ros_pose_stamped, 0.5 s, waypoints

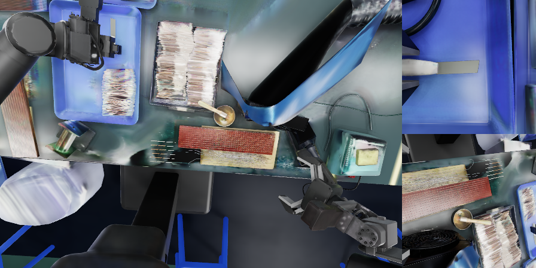R 210 -395 233, 15 52 -84, 96 -26 0, 104. L 496 123 16, 0 0 -100, -7 -100 0, 32. Camera 447 -154 797, -25 -2 -97, 7 -100 1
right_pose: {position: {x: 0.2099, y: -0.3945, z: 0.2328}, orientation: {x: -0.762, y: -0.582, z: -0.227, w: 0.171}}
right_gripper: {position: 0.1037}
left_pose: {position: {x: 0.4958, y: 0.1226, z: 0.0161}, orientation: {x: -0.999, y: 0.033, z: 0.002, w: 0.000}}
left_gripper: {position: 0.0323}

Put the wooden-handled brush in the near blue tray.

right_pose: {position: {x: 0.2097, y: -0.3946, z: 0.2328}, orientation: {x: -0.762, y: -0.582, z: -0.227, w: 0.171}}
right_gripper: {position: 0.1044}
left_pose: {position: {x: 0.4942, y: 0.1213, z: 0.0616}, orientation: {x: -0.999, y: 0.036, z: 0.002, w: 0.000}}
left_gripper: {position: 0.0357}
